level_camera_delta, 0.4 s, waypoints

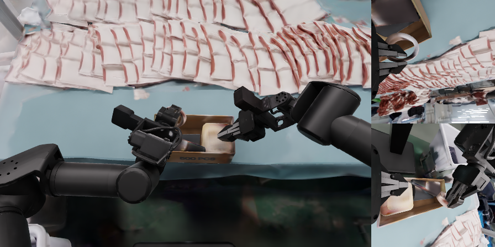R 119 682 278, -69 72 -8, 5 16 99, 0. L -27 658 348, 24 63 74, 31 -77 55, 13. Camera 853, 1 91 42, 100 -1 0

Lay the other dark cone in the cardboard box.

R500500501500500500500 L524522497496506504487
